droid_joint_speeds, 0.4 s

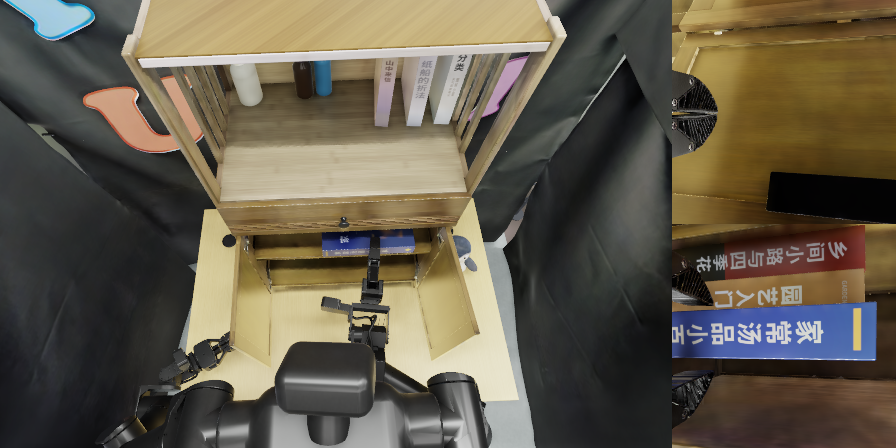R joints 2 -21 55 -128 116 62 36, 437 -126 450, 99 -13 -1, 1 -1 100, 58. L joints 15 50 -35 -60 55 -61 -58, 260 280 191, 51 -86 -9, -86 -51 0, 0. Camera 24 -26 1427, 44 0 -90, -3 -100 -2

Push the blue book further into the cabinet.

[0.09, -1.03, 0.12, -0.66, -1.10, -0.11, -0.84, 0.45, 0.00, 0.00, 0.00, 0.00, 0.00, 0.00, 0.00, 1.00]
